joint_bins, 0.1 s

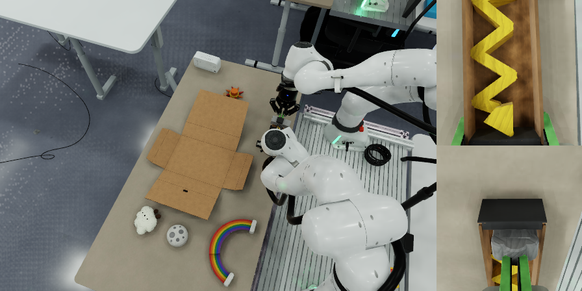R joints -23 -45 39 -165 52 117 69, 300 -270 68, 0 27 -96, -100 -3 -1, 8. L joints -45 12 -15 -131 -34 163 62, 296 -132 20, 1 -46 -89, -100 -4 1, 56. Camera 305 570 1169, 16 -48 -86, -95 -32 0

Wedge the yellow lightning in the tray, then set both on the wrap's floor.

128 127 126 129 127 126 129 25 128 128 128 128 128 128 128 44
